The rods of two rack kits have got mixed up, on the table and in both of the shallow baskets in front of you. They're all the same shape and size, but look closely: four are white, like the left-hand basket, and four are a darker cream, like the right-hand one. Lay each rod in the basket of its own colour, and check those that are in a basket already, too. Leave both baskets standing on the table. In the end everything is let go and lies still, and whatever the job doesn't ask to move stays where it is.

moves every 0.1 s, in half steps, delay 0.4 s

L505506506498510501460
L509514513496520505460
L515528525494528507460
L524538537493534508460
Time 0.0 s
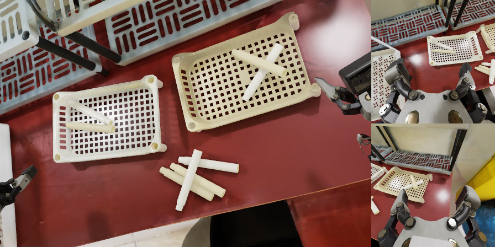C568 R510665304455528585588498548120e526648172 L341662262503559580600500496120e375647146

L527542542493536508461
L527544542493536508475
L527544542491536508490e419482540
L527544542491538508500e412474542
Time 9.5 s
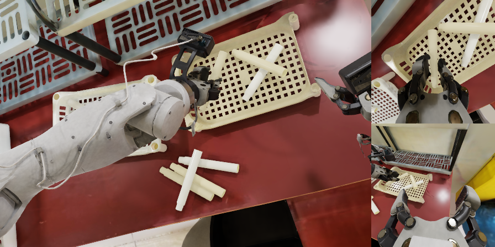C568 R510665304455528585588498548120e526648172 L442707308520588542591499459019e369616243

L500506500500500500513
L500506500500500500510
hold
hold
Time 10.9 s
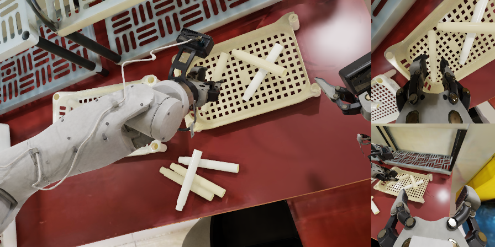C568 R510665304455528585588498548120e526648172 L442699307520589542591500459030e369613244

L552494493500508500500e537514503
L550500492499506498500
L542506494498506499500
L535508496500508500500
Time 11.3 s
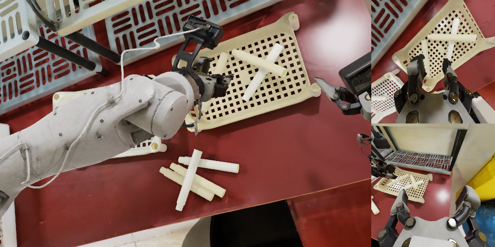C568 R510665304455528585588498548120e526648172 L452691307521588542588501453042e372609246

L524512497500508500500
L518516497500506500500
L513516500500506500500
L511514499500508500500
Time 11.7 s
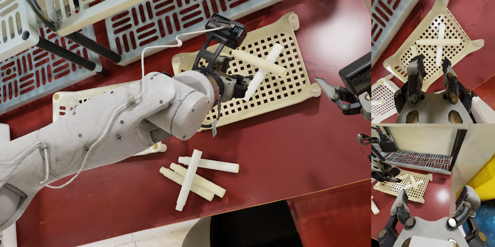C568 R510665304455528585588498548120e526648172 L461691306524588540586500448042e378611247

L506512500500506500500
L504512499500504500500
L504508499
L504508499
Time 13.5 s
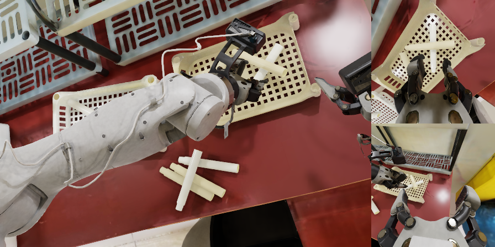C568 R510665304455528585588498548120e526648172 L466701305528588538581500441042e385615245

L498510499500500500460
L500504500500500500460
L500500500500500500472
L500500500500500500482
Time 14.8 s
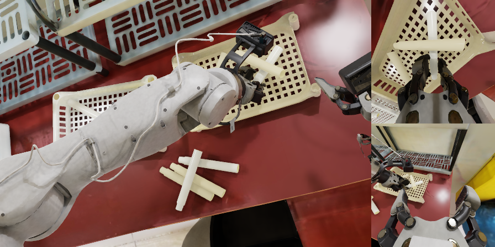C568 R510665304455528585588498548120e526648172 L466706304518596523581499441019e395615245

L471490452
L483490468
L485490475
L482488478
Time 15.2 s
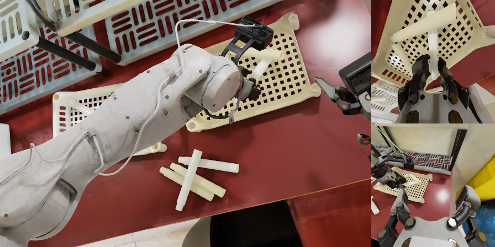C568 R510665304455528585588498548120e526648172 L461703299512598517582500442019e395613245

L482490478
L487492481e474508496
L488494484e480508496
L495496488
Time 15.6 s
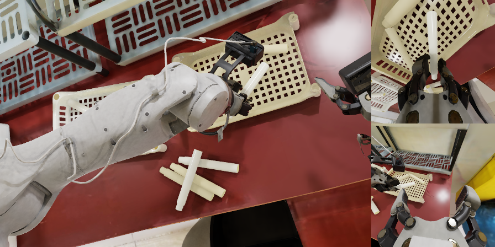C568 R510665304455528585588498548120e526648172 L457701293512598517581500442019e385613246

L499490496511500491490
L499482498525500480490
L498484493530500478490
L499488489527500479490
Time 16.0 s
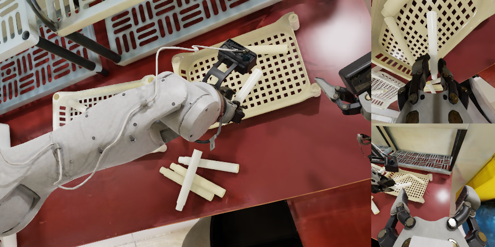C568 R510665304455528585588498548120e526648172 L455700290512598517581500442019e378614245

L501494490514500488490
L498502491
hold
hold
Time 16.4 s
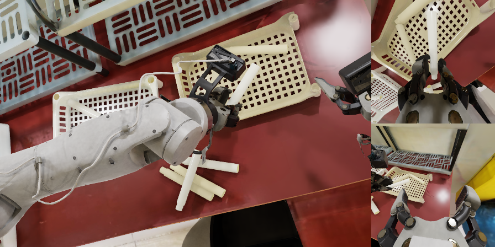C568 R510665304455528585588498548120e526648172 L455696291526589537581500442019e369616243

hold
L487486500500496500490
L475474499500494500490
L455476497500490500490
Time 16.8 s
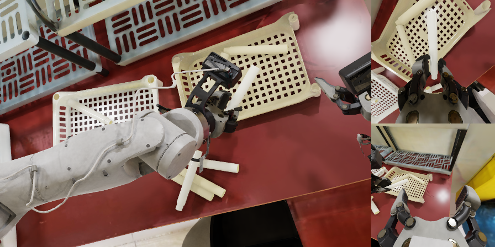C568 R510665304455528585588498548120e526648172 L455697290527588538581500442019e365617241

L441486495500488500490
L431496492498486499490
L431496494500486500490
L431498492500486500490e447512461
L431500492501486498490e448514457
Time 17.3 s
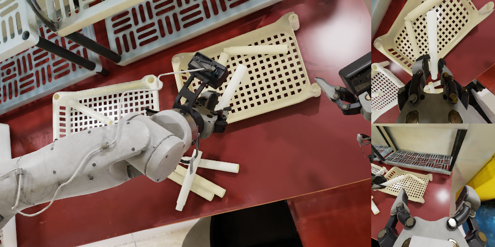C568 R510665304455528585588498548120e526648172 L446693289524588540585500447019e359616239

L430502489499486498490
L430500491498486499490
L431498492498486499490
L431500492500486500490e459506454
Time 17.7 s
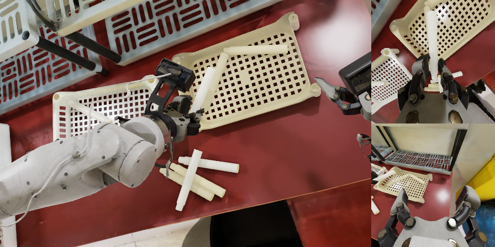C568 R510665304455528585588498548120e526648172 L432693288521588542590500456019e348616232

L429500493500486500490e461508451
L430502489498486499490
L431500492498486499490
L431500492501486498490
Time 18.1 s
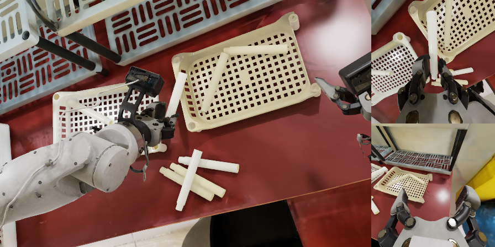C568 R510665304455528585588498548120e526648172 L417692287516588545594501465019e339616224

L439512494501486498490
L446526492498486499490
L462534493498486499490e497526470
L474538496500486500490e506532475
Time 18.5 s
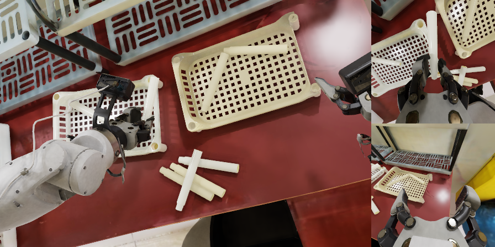C568 R510665304455528585588498548120e526648172 L403693286512588546597500475019e332616216

L487536494498486499490
L492532498498486499490
L498524501500488500490
L499522498498492499490
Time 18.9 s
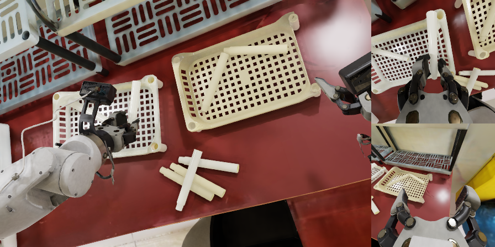C568 R510665304455528585588498548120e526648172 L394698285508588547599500485019e330618210

L501518498
L500516500e510520488
L502516501e510522488
L503516497
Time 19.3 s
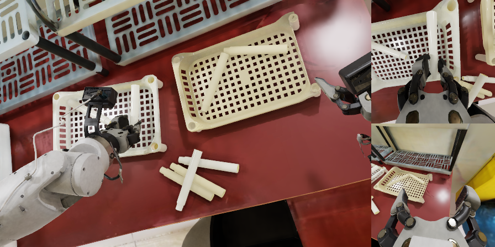C568 R510665304455528585588498548120e526648172 L393704284504588547600500492019e332623208

L501510498
L499508502
L499510502
L499510502
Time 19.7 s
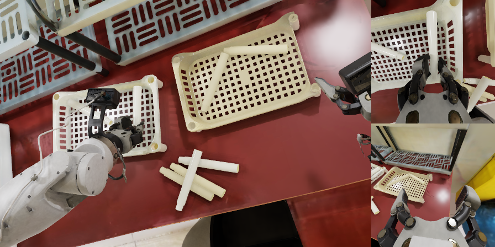C568 R510665304455528585588498548120e526648172 L393707284504589546600499493019e333625207

L502506501500500500514
L502504501500500500513e507514490
L500504500500500500510e505514489
L501504498
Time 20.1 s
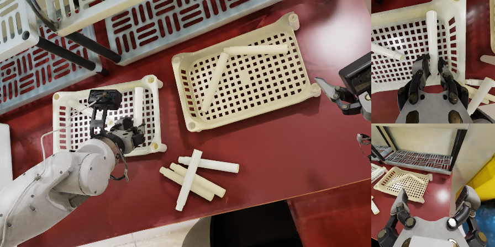C568 R510665304455528585588498548120e526648172 L393709284504588546600499493019e334627206

hold
hold
hold
L500486500
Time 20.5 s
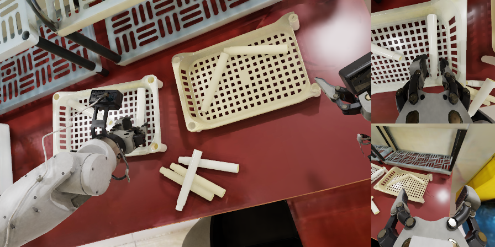C568 R510665304455528585588498548120e526648172 L393709284504588547600500493030e334628206

L500470500
L507440498500500500500
L512420493496502501500
L532430485491508502513
L545448474489510501513e509498519
L557474463487510500508e522516517
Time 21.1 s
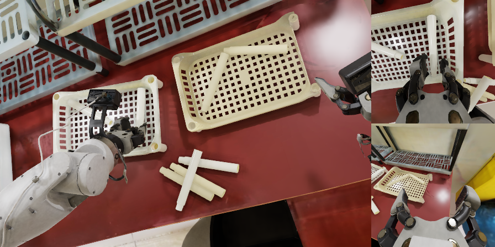C568 R510665304455528585588498548120e526648172 L393704283503589545600500493030e334626207

L560490460485508500500
L559498457485510502500
L557496463487510502500
L553498464487510502500e531510530
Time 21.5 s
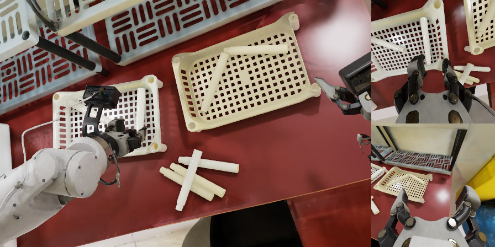C568 R510665304455528585588498548120e526648172 L401693278505593538599500488042e334623211

L550498467487510502500e533510529
L545500470484510504500
L540500472484510504500
L532502478486508504500
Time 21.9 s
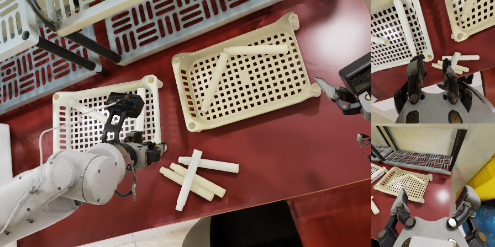C568 R510665304455528585588498548120e526648172 L413693269505596527598500481042e340625217

L527504481486508504500
L521506485486508504500
L518510489486510504500e522476538
L514510489486510506500e520470539
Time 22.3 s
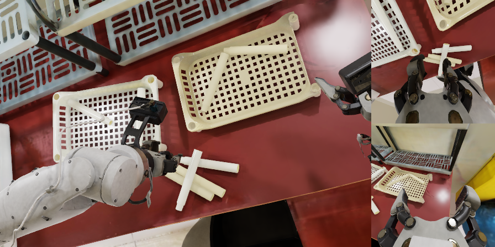C568 R510665304455528585588498548120e526648172 L421693263504599515597500474042e346625224

L504508499489510507500
L505508497493506504500
L506510495
L506506495e505478518
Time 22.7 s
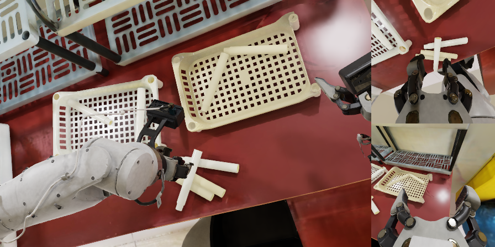C568 R510665304455528585588498548120e526648172 L425695260502600504595499468042e350623229

L506506493e504474520
L500506500
L501506498
L503504497
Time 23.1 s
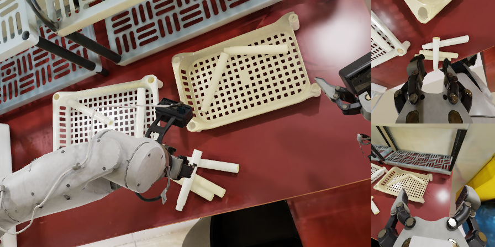C568 R510665304455528585588498548120e526648172 L427697258502600500594498465042e353621232

L503504497e505488510
L503504497e503486509
L497502503
hold
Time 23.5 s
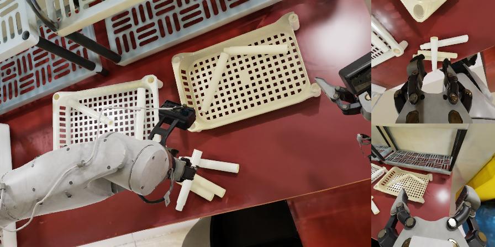C568 R510665304455528585588498548120e526648172 L427697258500600501594500465042e354619234

hold
hold
L500518500498498501500
L499536502
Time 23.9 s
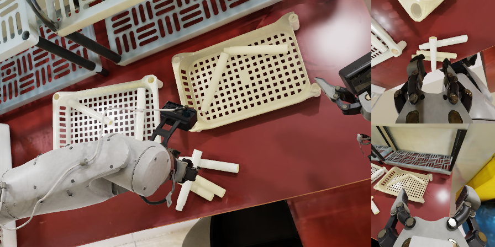C568 R510665304455528585588498548120e526648172 L428698258501600501594500465042e354618235

L499550498
L499554496
L499542496
L499526496
L501512498498500499460
L501504498498500499460
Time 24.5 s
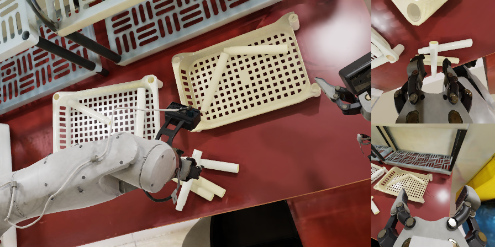C568 R510665304455528585588498548120e526648172 L428706259500600500594500466042e356621234

L501502498500500500472
L502500499500500500483
L502500499500500500483
L501500498500500500483
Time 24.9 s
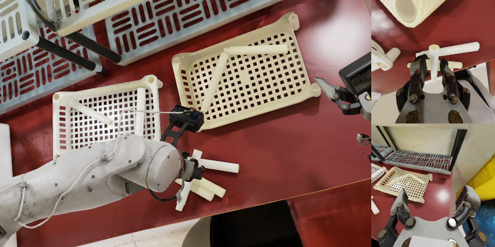C568 R510665304455528585588498548120e526648172 L427710258500600499594500466019e357623233

L500474500
L500448500
L501438504
L501442504
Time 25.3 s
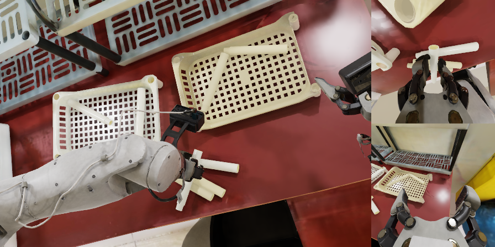C568 R510665304455528585588498548120e526648172 L428710258500600499594500466018e357623234

L501466504
L501488504
hold
hold
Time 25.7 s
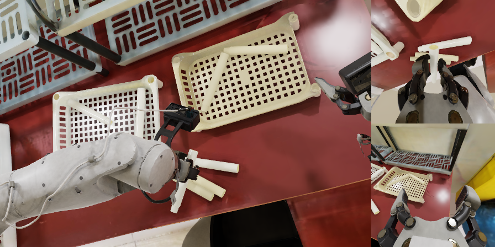C568 R510665304455528585588498548120e526648172 L428699258500600499594500466018e355619235

L492486506500508500490
L483474514500514500490
L469472533500520500490
L458478542500526500490
L450488550502524501490e477450508
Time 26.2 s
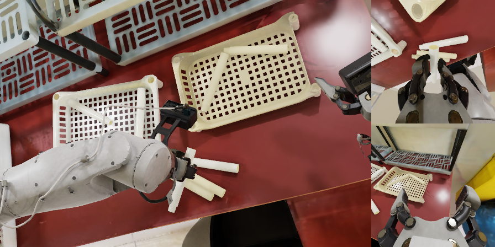C568 R510665304455528585588498548120e526648172 L427697258500600499593500464018e354616236

L448496549502524501490e479450508
L442498554503526503490
L445500552502526501490
L447500551502524501490
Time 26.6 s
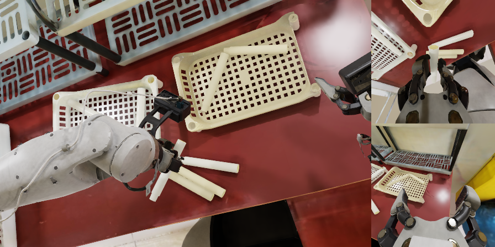C568 R510665304455528585588498548120e526648172 L420693265501600498586498448018e350610237

L445500550502524501490
L447500551502526501490
L445500550501524502490e494472505
L446500548501524502490e496472505
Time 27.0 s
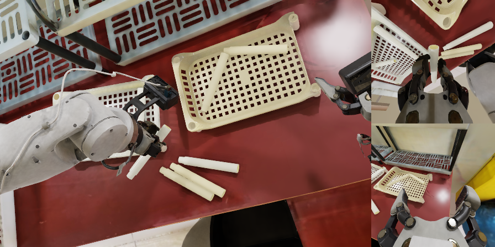C568 R510665304455528585588498548120e526648172 L410693274500600499573499432018e346603237

L445498550502526501490
L451504546502526501490
L454508541502524501490
L468516530500524500490
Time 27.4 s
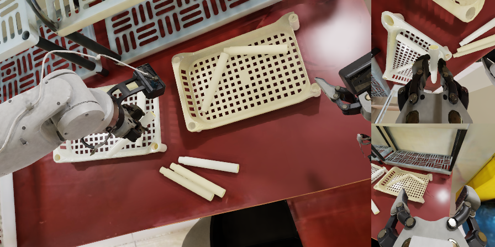C568 R510665304455528585588498548120e526648172 L399693284500600499558499419018e345600237

L476520524499524502490
L483524514499526502490
L487526509500526500490
L493522504500522500490
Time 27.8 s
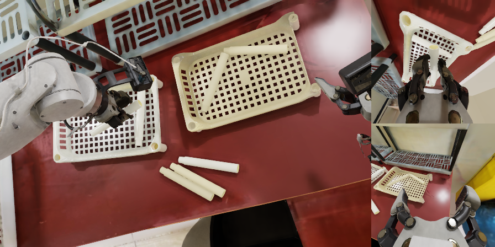C568 R510665304455528585588498548120e526648172 L391695292500600500541499409018e345598237

L495518503500518500490
L498516501500510500490
L496516501
L498516499
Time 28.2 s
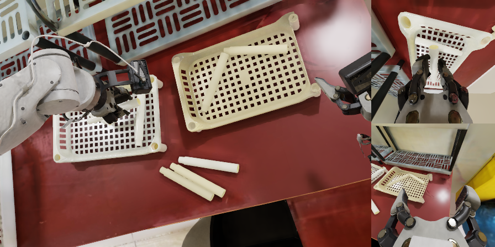C568 R510665304455528585588498548120e526648172 L388699294500600500524500403018e347599238

L500516500
L500510500
L501510498
L500512500
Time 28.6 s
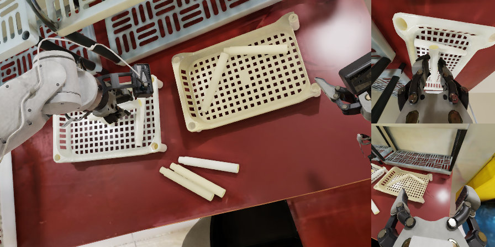C568 R510665304455528585588498548120e526648172 L388702295500600500520500402018e347600239

L501510498
L500506500498502499514
L500506500500502500513
L500506500500500500510
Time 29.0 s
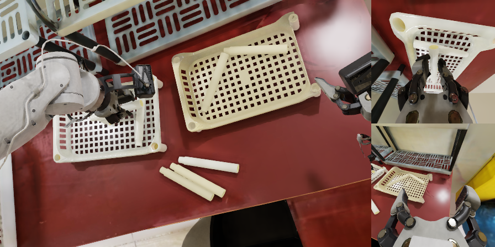C568 R510665304455528585588498548120e526648172 L388704295500600500520500402018e348601239

L501504498
hold
hold
hold
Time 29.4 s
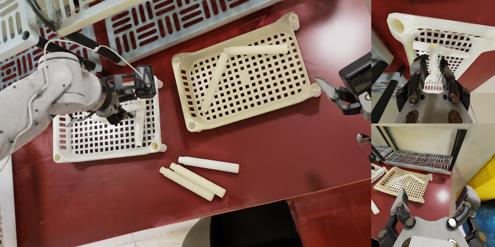C568 R510665304455528585588498548120e526648172 L388705295500600500520500402029e349602239

L503486497
L505472497
L517450493503504497511
L530436484504508495511
L544450471502510494507
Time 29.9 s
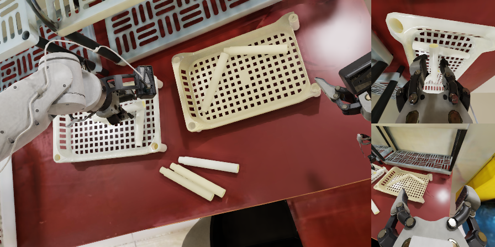C568 R510665304455528585588498548120e526648172 L388704294500600499520499402029e348601239

L553470468502510492500
L558488461502510492500e492512491
L558494461502510494500e496518493
L561500456500510494500
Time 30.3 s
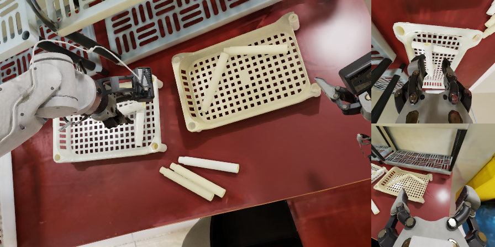C568 R510665304455528585588498548120e526648172 L393695291503600500515499401039e345598237

L561498458500510492500
L558498459500510492500
L558500459500510494500
L560500460500510494500
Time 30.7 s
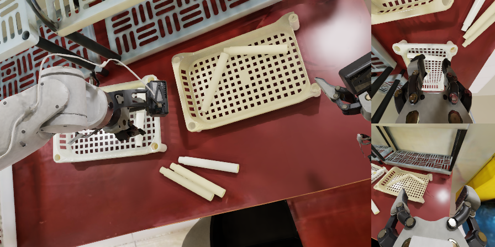C568 R510665304455528585588498548120e526648172 L405693282508600500509499400040e344599237

L558498459502510492500e511526499
L553498462502510492500e509528498
L553500462498510493500
L547502468500510494500
